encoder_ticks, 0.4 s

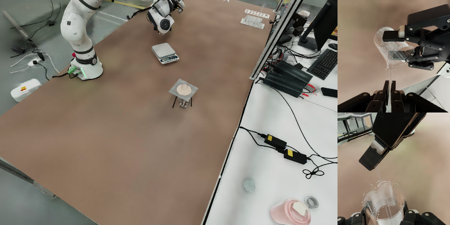R joints 37 42 30 -112 84 150 -141, 175 135 36, -42 69 -58, 85 52 0, 53. L joints -19 -5 -29 -162 -81 129 9, 141 162 105, -44 -62 -65, 37 -78 50, 6. Camera 854 -1153 880, -23 54 -81, 89 46 6
2474,2520,2385,770,3009,3759,446,53,1831,1993,1717,210,1122,3516,2150,6

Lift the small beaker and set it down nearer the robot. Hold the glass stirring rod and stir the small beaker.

2474,2518,2385,767,3008,3759,446,88,1831,1993,1717,210,1122,3516,2150,42
